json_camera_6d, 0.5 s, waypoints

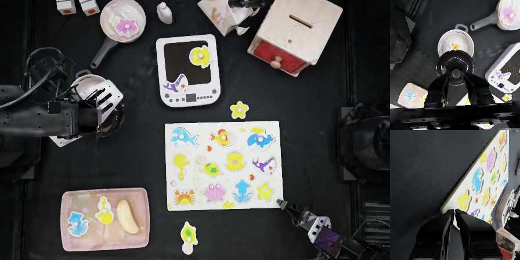R 217 184 647, -64 -35 69, -55 -41 -72, 0. L -219 -39 571, -18 -12 98, 77 -64 7, 22. Camera 677, 2 -7 -100
{"right": {"position": [0.217, 0.184, 0.647], "rotation": [-0.535, 0.842, -0.073, -0.552, -0.414, -0.724], "gripper": 0.000}, "left": {"position": [-0.219, -0.039, 0.571], "rotation": [-0.616, -0.759, -0.210, 0.766, -0.639, 0.065], "gripper": 0.022}}

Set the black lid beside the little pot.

{"right": {"position": [0.222, 0.181, 0.655], "rotation": [-0.544, 0.837, -0.054, -0.570, -0.416, -0.708], "gripper": 0.000}, "left": {"position": [-0.164, 0.037, 0.601], "rotation": [-0.609, -0.767, -0.201, 0.774, -0.630, 0.056], "gripper": 0.000}}
